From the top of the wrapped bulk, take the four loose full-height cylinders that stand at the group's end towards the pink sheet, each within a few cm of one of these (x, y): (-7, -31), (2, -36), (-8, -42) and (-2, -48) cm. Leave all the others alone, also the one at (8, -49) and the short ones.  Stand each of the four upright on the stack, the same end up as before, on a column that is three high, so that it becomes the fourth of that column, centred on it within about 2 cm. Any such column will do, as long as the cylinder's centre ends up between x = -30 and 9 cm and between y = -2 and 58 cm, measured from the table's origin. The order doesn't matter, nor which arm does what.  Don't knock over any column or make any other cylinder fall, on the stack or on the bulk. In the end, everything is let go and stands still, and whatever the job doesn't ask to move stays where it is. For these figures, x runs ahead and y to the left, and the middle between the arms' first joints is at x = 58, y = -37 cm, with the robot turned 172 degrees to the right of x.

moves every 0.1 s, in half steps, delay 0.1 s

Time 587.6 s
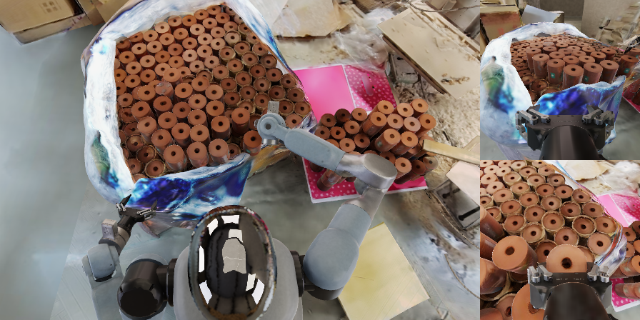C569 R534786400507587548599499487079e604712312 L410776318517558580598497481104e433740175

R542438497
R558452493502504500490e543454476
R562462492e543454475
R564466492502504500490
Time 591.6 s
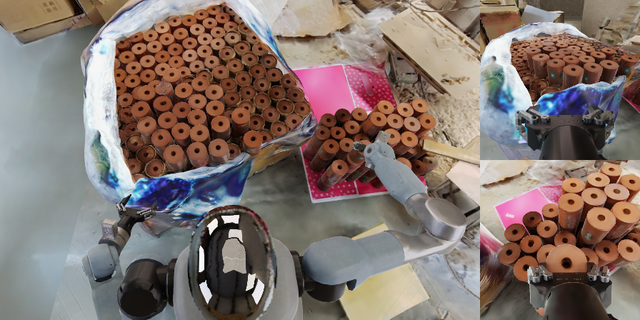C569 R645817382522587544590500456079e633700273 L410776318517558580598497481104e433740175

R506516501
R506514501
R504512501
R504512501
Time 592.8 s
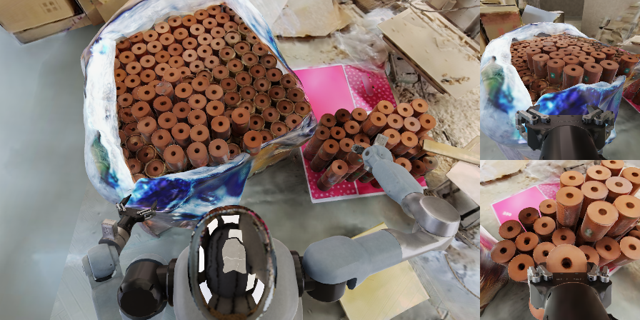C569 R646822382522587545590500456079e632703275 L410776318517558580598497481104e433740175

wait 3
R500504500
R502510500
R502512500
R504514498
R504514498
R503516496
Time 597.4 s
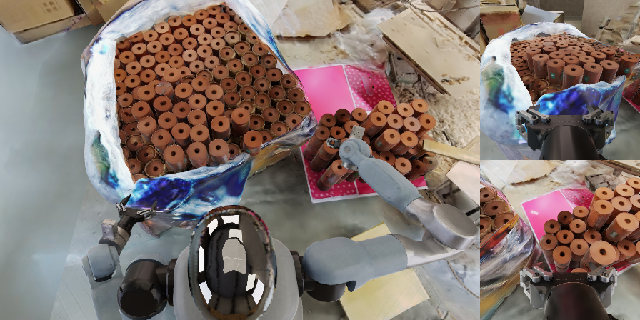C569 R608797379517587547595499468100e634697269 L410776318517558580598497481104e433740175

R421476498500492502500
R422472502502490502500
R422472502502490502500
R424474501500492502500
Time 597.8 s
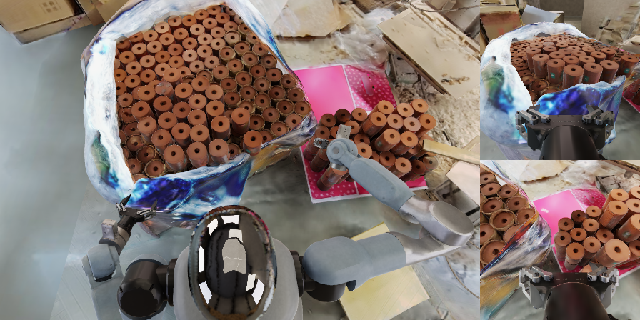C569 R594792378514587548596499473100e633698272 L410776318517558580598497481104e433740175

R422474502500490502500
R424474501502490502500
R424476501502492502500
R421476500500492502500
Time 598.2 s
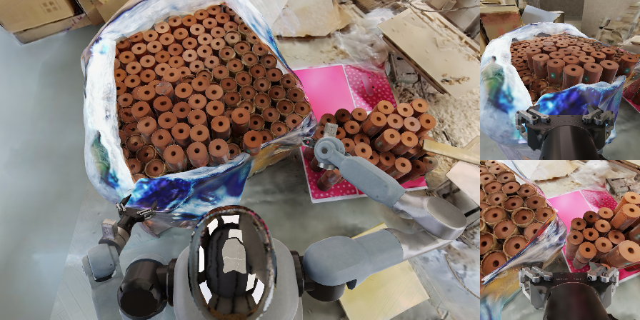C569 R580788378511587549598499479100e631701277 L410776318517558580598497481104e433740175

R421476500500490502500e483530526
R424478501502490502500e481530527
R423484497500490502500
R425482497500492500500
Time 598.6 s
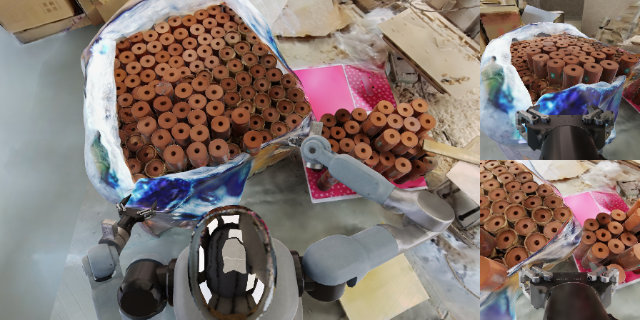C569 R565785377508587549599500485100e627706283 L410776318517558580598497481104e433740175

R425480499502492500500
R421482500502490502500
R423484497500490502500
R425486497500492502500
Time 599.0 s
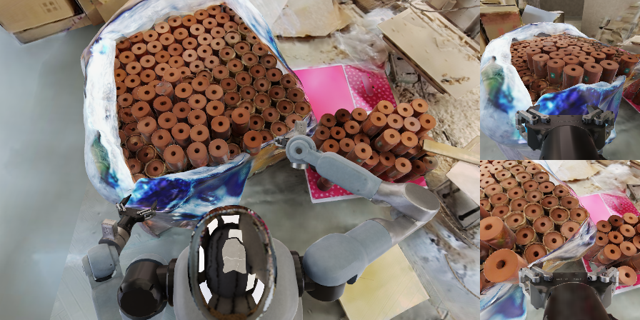C569 R550782377505587550600499491100e622711291 L410776318517558580598497481104e433740175

R425488497500492502500
R425488497500490502500
R425490499500490500500e464500549
R425492497500492500500e462496551
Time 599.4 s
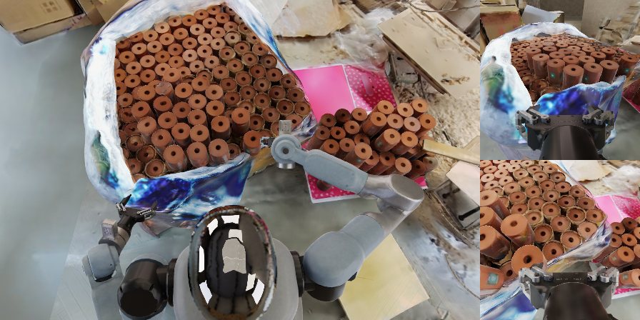C569 R535780376502587550600500497100e615714299 L410776318517558580598497481104e433740175

R434494500500494500500
R458496499
R468500500500498500500
R468502500e481482527
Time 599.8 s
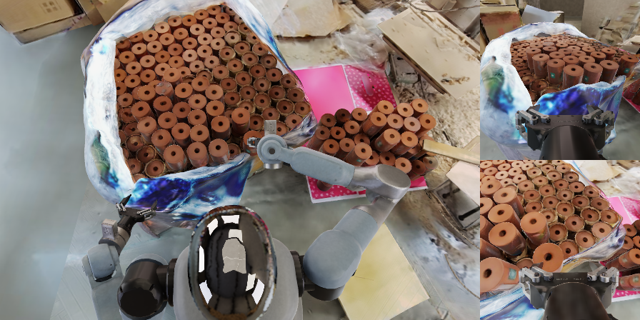C569 R525779376500587550600499500100e609714307 L410776318517558580598497481104e433740175

R466504500e482474530
R474500503
R478502501500498502500
R482502500
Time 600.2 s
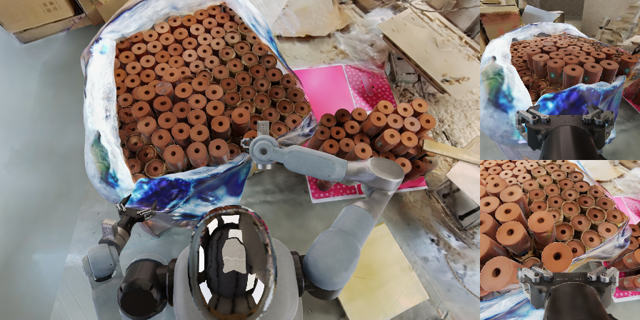C569 R519780376500587550600500501100e605711311 L410776318517558580598497481104e433740175

R486500500e492472517
R486500500e493464521
R488498503
R486500502
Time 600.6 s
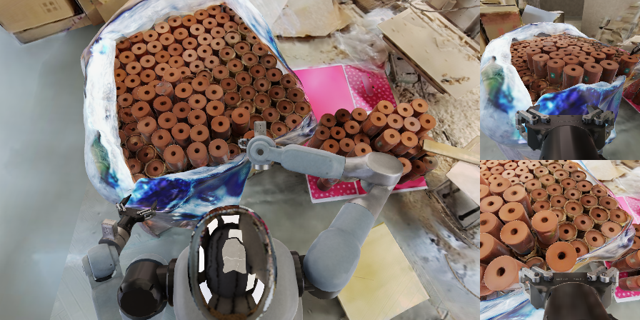C569 R516780376500587550600500501100e604708314 L410776318517558580598497481104e433740175

R488500501
R494500501e495478511
Re499476508
R498496502
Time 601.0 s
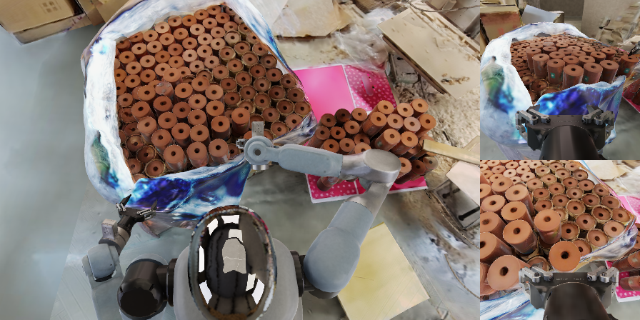C569 R515781376500587550600500501100e603706315 L410776318517558580598497481104e433740175

hold
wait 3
R497518510
R496536519
R502546520
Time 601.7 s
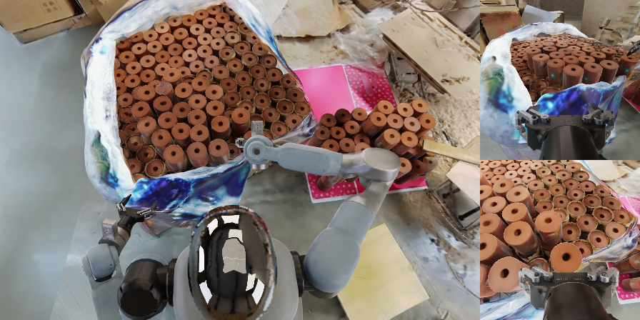C569 R514783378499586550600501501100e602706316 L410776318517558580598497481104e433740175

R504540520e491498507
R504534518e491492509
R504524516
R501518512
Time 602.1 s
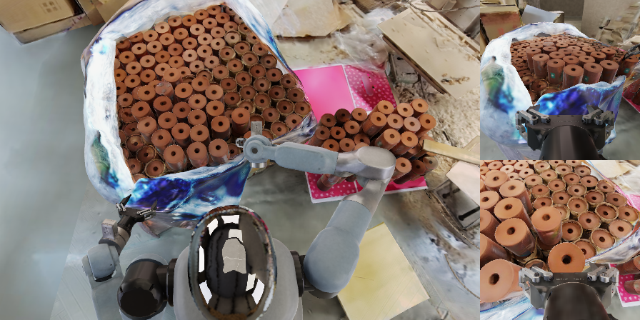C569 R514790381499587550600500501100e600706317 L410776318517558580598497481104e433740175

R501516510
R501516508
R501514506
R500512504e497492506
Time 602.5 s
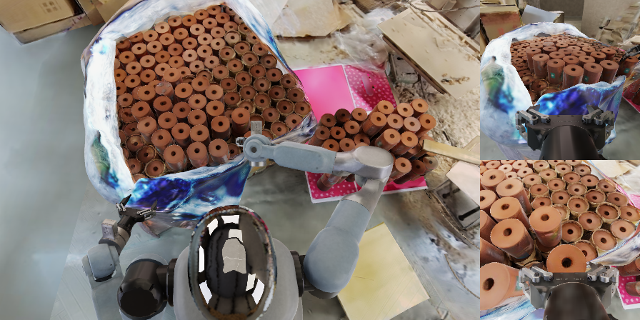C569 R514793383499587550600501501100e599707318 L410776318517558580598497481104e433740175

R500512504e497490506
R503506506
R502500502500498500460
R500494500500498500460
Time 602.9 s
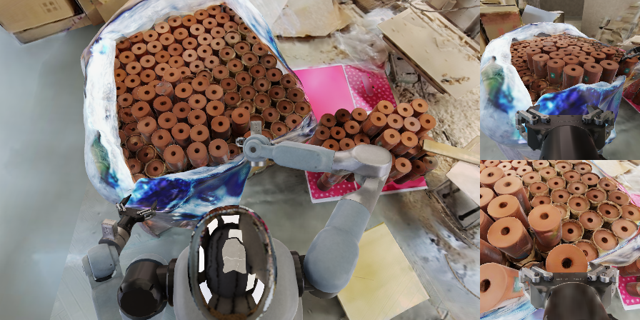C569 R514794384499587550600501502092e598706319 L410776318517558580598497481104e433740175

R502494502500500498460
R500498500500500500460
R500496502502500500460
R500496502502500500460
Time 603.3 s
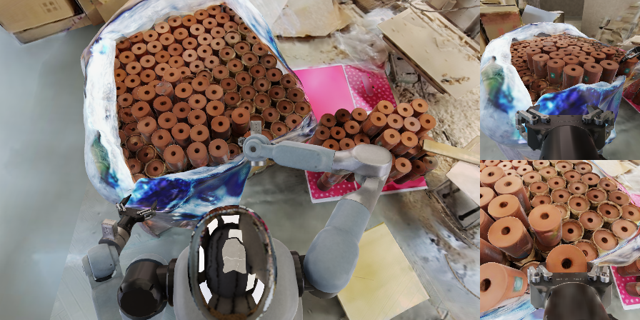C569 R514794384499587549600500502079e598706319 L410776318517558580598497481104e433740175

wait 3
R502490502
R502480502
R502454504
R505432505
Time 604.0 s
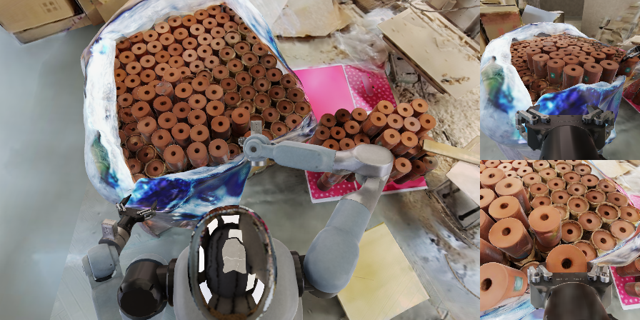C569 R515791383500587549600500501079e600704318 L410776318517558580598497481104e433740175

R518426512
R532434514
R561440523500502500490
R580440528500504500490
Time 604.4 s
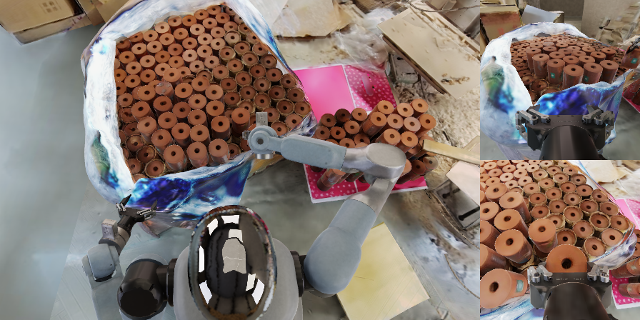C569 R522778385500587549600500502079e605698315 L410776318517558580598497481104e433740175

R580452530502506500490
R566468526502506502490
R559478521
R567482524500506500490
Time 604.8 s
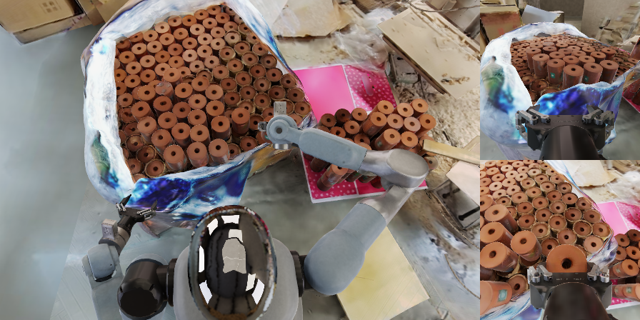C569 R537771390501587550600500498079e614693308 L410776318517558580598497481104e433740175

R570484526500506500490
R568486526500506500490
R572488527502506500490
R570492528502506502490
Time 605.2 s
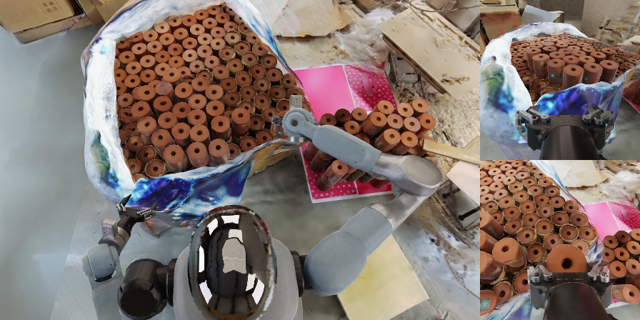C569 R551769395503587549600500495079e619691302 L410776318517558580598497481104e433740175

R572496525500506502490
R572498525500506500490
R574498527502506500490
R572500527502506500490
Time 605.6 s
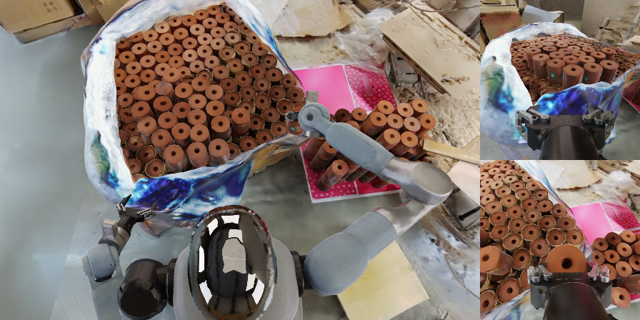C569 R565769399504587550600500491079e623690297 L410776318517558580598497481104e433740175

R574506525500506500490
R571512523500506500490
R575514521500508500490
R573518519498506500490
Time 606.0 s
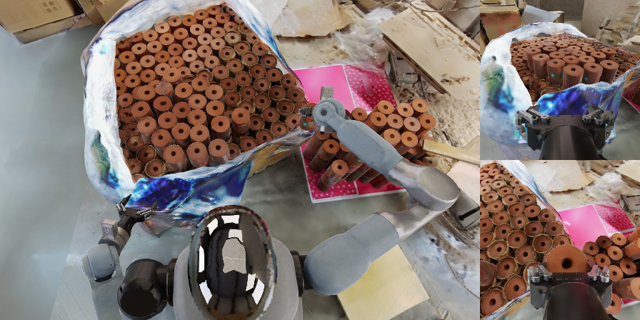C569 R579771404506586550599500488079e625690293 L410776318517558580598497481104e433740175

R573520521498506500490e505490493
R573522521500506500490e503488496
R575520523502506498490
R573522521500508498490
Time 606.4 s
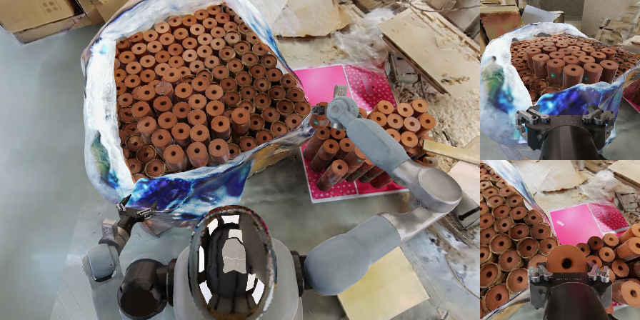C569 R592775408508586550599500485079e626689292 L410776318517558580598497481104e433740175

R571528519498508500490
R567534520
R565536520500506500490
R563538518500506500490
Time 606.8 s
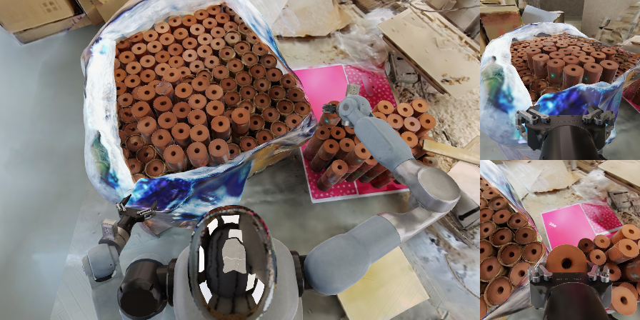C569 R606781412509587549598500481079e626690293 L410776318517558580598497481104e433740175

R559544519500506500490
R559548517500506500490e487500522
R556550515500506500490e485500524
R554548515500508498490
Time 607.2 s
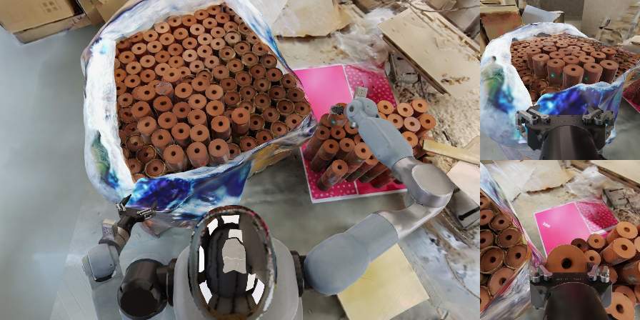C569 R616791415510587548598500478079e623692296 L410776318517558580598497481104e433740175

R549552518500508498490
R544560513
R542562511500504500490
R537566507
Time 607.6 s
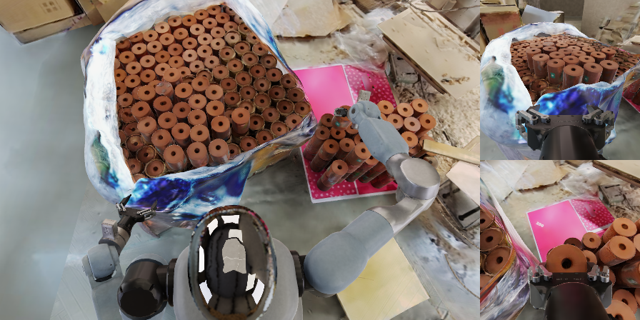C569 R624802419512587548597500475079e620696301 L410776318517558580598497481104e433740175

R529564506
R521540504
R516532502
R509532505
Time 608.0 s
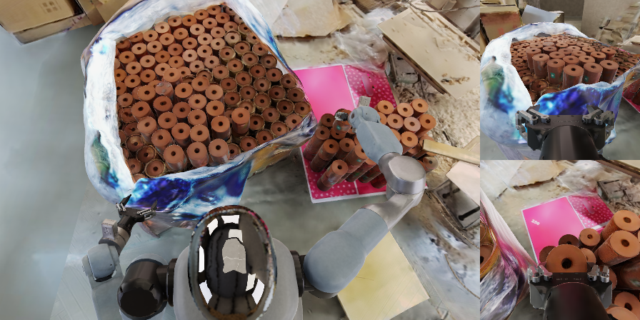C569 R628812419513587548597500474079e616701304 L410776318517558580598497481104e433740175

R502536502
R506526501
R508520501
R506516501
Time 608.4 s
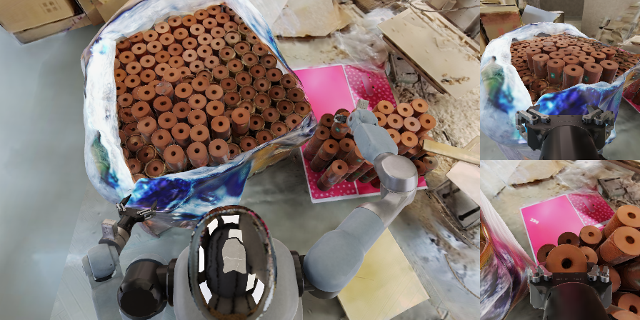C569 R629818419513587548597500474079e614704306 L410776318517558580598497481104e433740175

R502514502
R502512502
R504512501e490498513
R502512504e488498514
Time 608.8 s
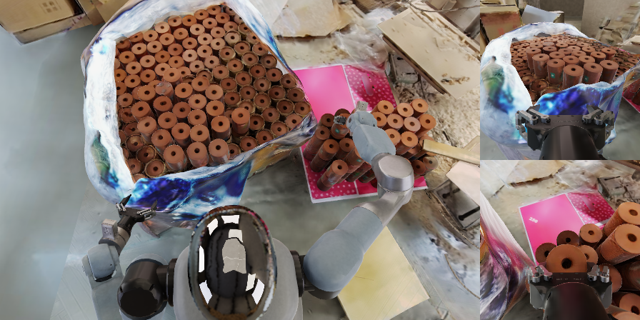C569 R628821419512587548597501474079e612705307 L410776318517558580598497481104e433740175

R505508505
R503500508
hold
hold
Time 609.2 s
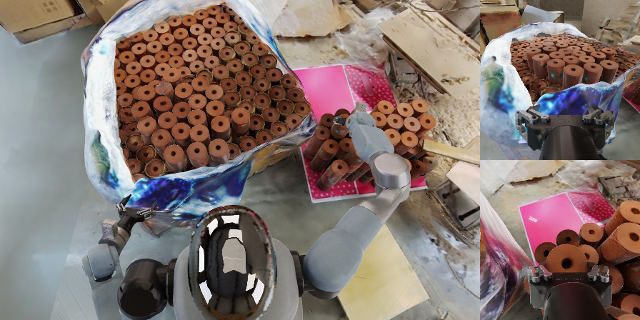C569 R629822419513587548597500474079e611706308 L410776318517558580598497481104e433740175

hold
R500504502
R500508500
R500512498
R502512500
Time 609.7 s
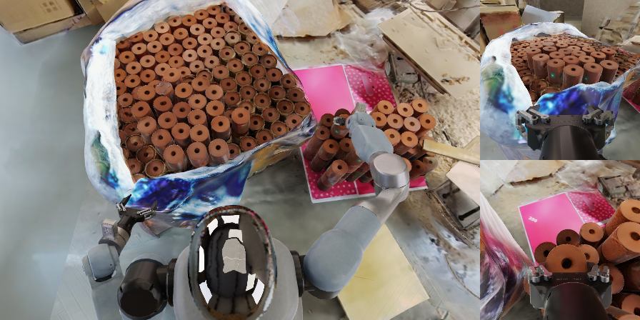C569 R629823419513587548597500474079e610706308 L410776318517558580598497481104e433740175

R500512500
R500512500
R500508500
hold
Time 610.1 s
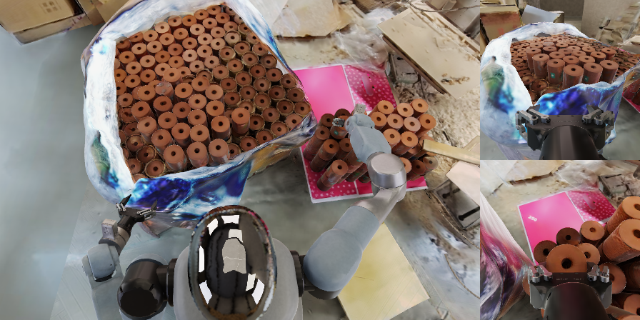C569 R629825419513587548597500474079e609708309 L410776318517558580598497481104e433740175

hold
hold
hold
R500502500500502500520
R500502500500502500520
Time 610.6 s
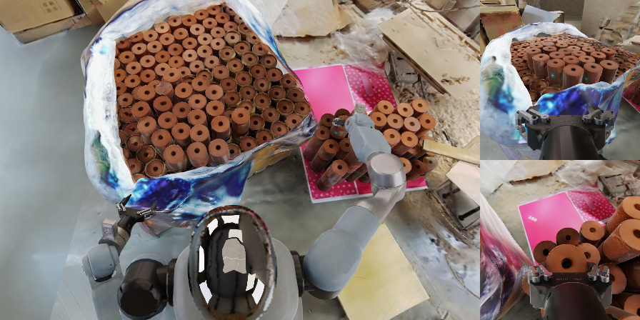C569 R629825420513587548596500474080e609708309 L410776318517558580598497481104e433740175

R500502498500500500517
R500502498500500500506
R500502496
hold
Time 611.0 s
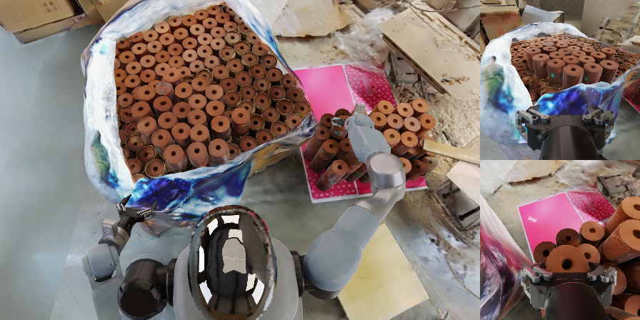C569 R629825420513586549596500474096e609708309 L410776318517558580598497481104e433740175

hold
R500470496
R495440491
R475426495
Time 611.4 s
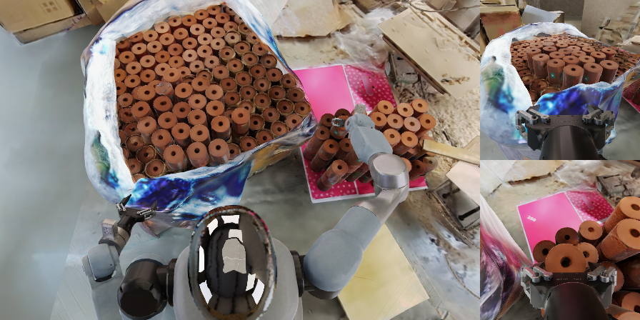C569 R630820418514587548596499473096e612704307 L410776318517558580598497481104e433740175

R455434495
R425436493
R410432491500500502500
R406444493
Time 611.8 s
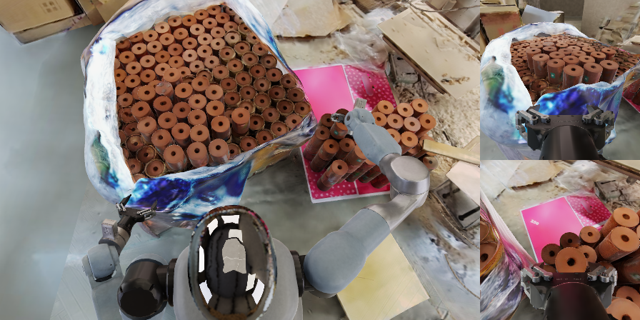C569 R620807416515587548596499471096e618697302 L410776318517558580598497481104e433740175

R413456497500500502500
R429462493
R427464495502500502500
R429466495502502502500
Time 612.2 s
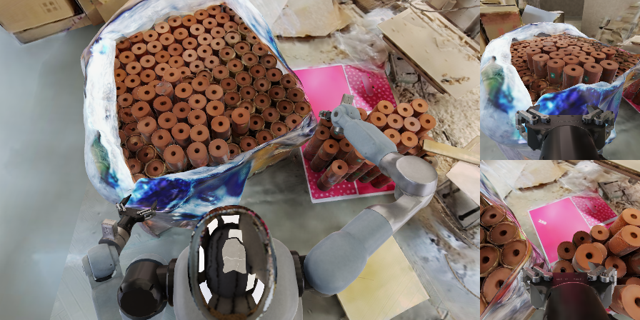C569 R605799415516587548595499470096e619693302 L410776318517558580598497481104e433740175

R429468495
R423468497500500502505
R419470498500500502505e489510511
R421472498e488514514
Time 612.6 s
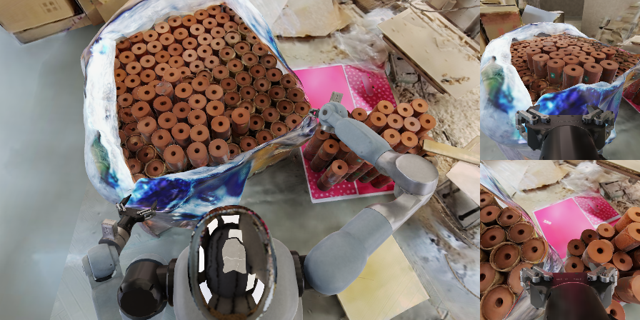C569 R592793413517587547595499468099e618693303 L410776318517558580598497481104e433740175

R421476494500502502500
R421478494
R419476496
R423474497502500500500
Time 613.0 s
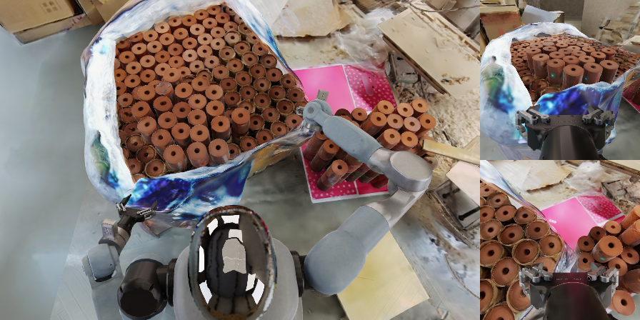C569 R577789412517587547594500466100e615694307 L410776318517558580598497481104e433740175

R423476495500502500500
R421478496e475518523
R423478497502502502500e474522521
R423484493
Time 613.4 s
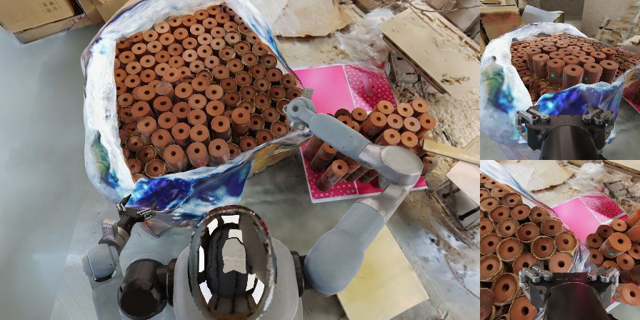C569 R564784411519586547593500464100e609696312 L410776318517558580598497481104e433740175

R420486490
R425482493500500500500
R425480495500502500500
R421482496
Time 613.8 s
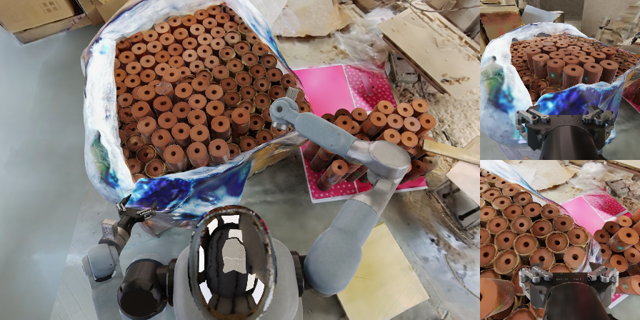C569 R548782409519587546593499463100e602697318 L410776318517558580598497481104e433740175

R425484497500502502500
R427484497
R427484497500502500500
R427488497500502500500
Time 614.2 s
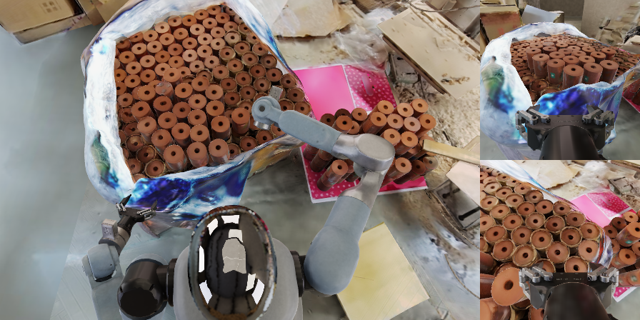C569 R534779408519587546592500461100e593697324 L410776318517558580598497481104e433740175

R425488497502504500500e444480533
R429488497e441474531
R429490499
R433496496500502500500
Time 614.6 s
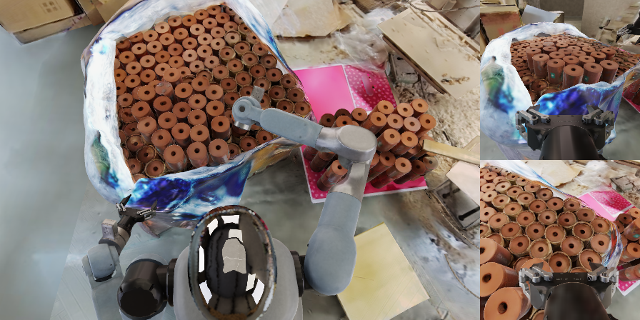C569 R518777407520586546592500460100e582695330 L410776318517558580598497481104e433740175

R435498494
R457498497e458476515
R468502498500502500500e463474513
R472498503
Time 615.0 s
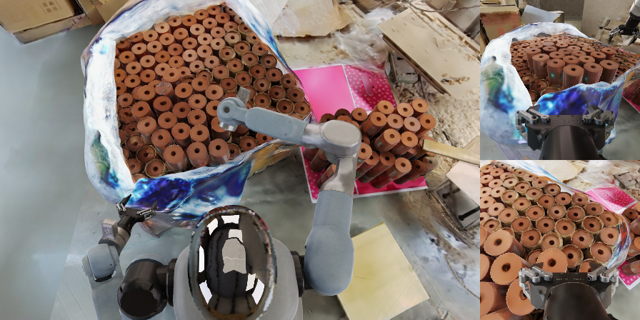C569 R509778406521587545591500458100e573694333 L410776318517558580598497481104e433740175

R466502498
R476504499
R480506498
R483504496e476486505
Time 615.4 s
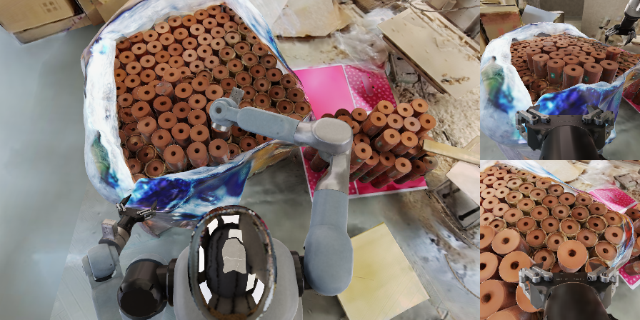C569 R503778406520586546591501458100e568693334 L410776318517558580598497481104e433740175

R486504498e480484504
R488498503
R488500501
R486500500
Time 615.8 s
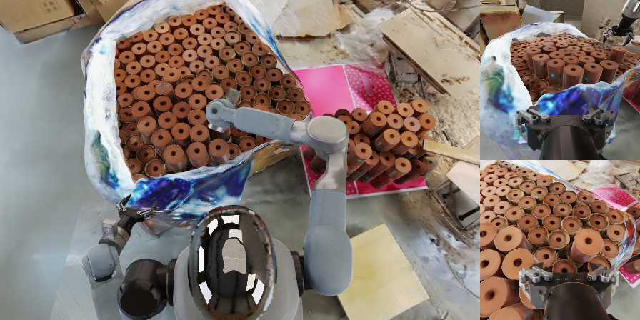C569 R500779405521587546591500458100e565691335 L410776318517558580598497481104e433740175

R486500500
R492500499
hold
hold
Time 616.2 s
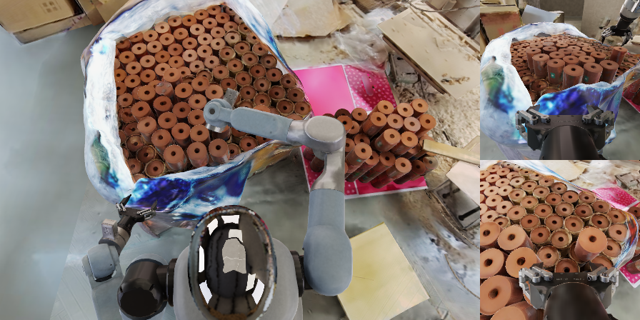C569 R499779405521587546591500458100e565691335 L410776318517558580598497481104e433740175

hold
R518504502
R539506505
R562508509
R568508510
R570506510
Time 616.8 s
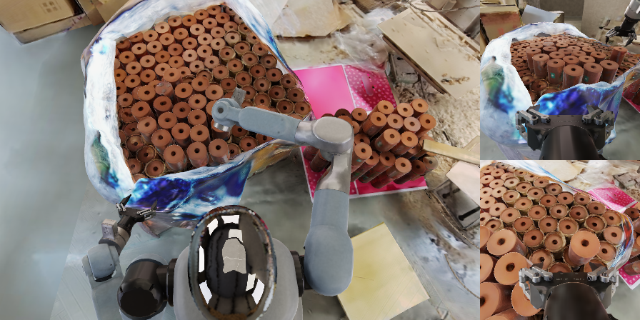C569 R509780407521587545591500458100e571692333 L410776318517558580598497481104e433740175

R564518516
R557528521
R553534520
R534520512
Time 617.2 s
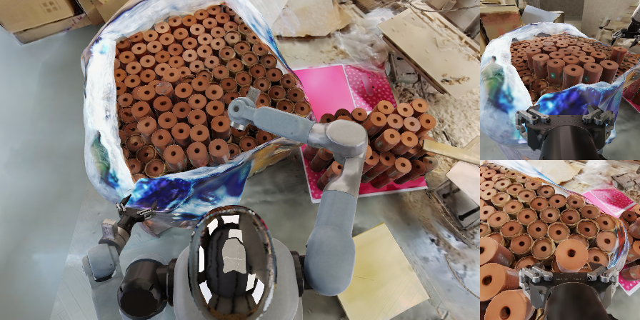C569 R521785410520587546591500458100e579692331 L410776318517558580598497481104e433740175

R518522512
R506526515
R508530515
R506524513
